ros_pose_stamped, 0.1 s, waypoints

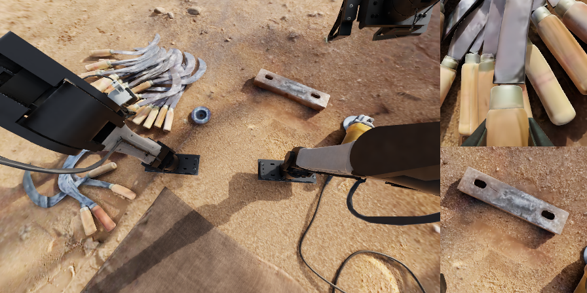R 277 -268 356, 46 -1 -89, 1 -100 1, 98. L 192 406 112, 49 -15 -86, -66 -70 -26, 27. Camera -82 6 601, 28 6 -96, 7 -100 -4
right_pose: {position: {x: 0.2770, y: -0.2683, z: 0.3562}, orientation: {x: 0.972, y: 0.005, z: 0.236, w: 0.005}}
right_gripper: {position: 0.0981}
left_pose: {position: {x: 0.1924, y: 0.4059, z: 0.1123}, orientation: {x: -0.884, y: 0.383, z: -0.266, w: 0.032}}
left_gripper: {position: 0.0274}

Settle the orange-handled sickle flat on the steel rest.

right_pose: {position: {x: 0.2770, y: -0.2682, z: 0.3562}, orientation: {x: 0.972, y: 0.006, z: 0.236, w: 0.005}}
right_gripper: {position: 0.0982}
left_pose: {position: {x: 0.1931, y: 0.3931, z: 0.1127}, orientation: {x: -0.870, y: 0.406, z: -0.278, w: 0.014}}
left_gripper: {position: 0.0000}
